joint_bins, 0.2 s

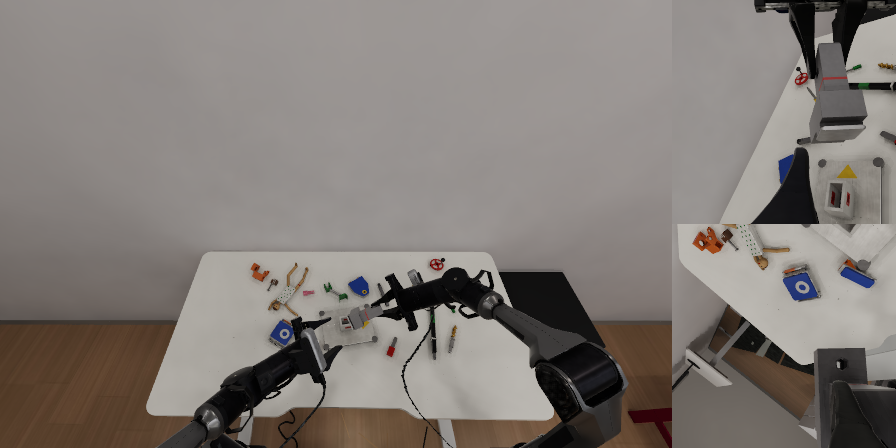R joints 22 98 -66 59 50 34, 314 -21 282, 7 75 -65, -74 -40 -54, 22. L joints -26 59 -17 53 -28 -5, 231 101 313, 60 -73 -33, -75 -37 -55, 63. Camera -49 76 1019, 67 2 -75, 1 -100 -2

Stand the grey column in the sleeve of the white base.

129 127 129 129 129 131 0 122 136 128 105 127 150 157
